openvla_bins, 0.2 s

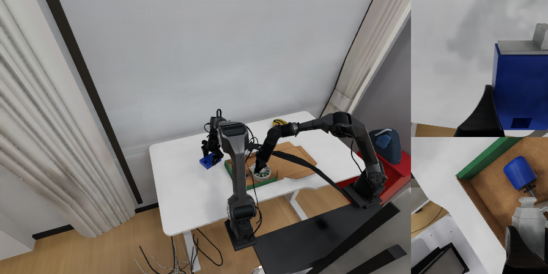R 263 164 1072, -26 83 49, 27 -43 86, 21. L 26 117 1094, -13 82 55, 64 49 -59, 64. Camera 961, -1 -73 -69

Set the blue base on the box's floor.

114 141 128 154 82 90 22 129 128 128 128 128 128 129
